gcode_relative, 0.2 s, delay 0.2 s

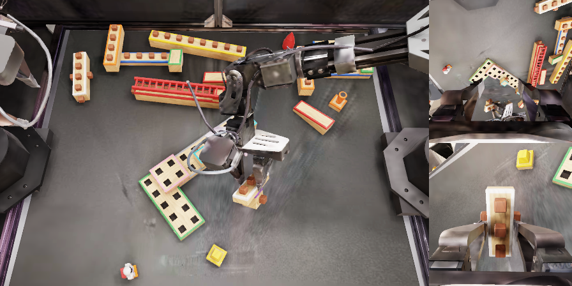R -57 -68 102, -61 -13 -78, 35 85 -41, 31. L 6 285 292, 10 -31 -95, 98 -14 15, 53. Camera -254 2 729, 41 0 -91, 1 -100 0

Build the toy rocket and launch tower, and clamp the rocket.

T1 G91 G1 X3.1 Y-0.7 Z-5.6 A4.7 B-7.5 C12.3 S0.0
T2 G91 G1 X-1.8 Y0.3 Z-0.2 A-0.4 B1.7 C1.7 S53.8
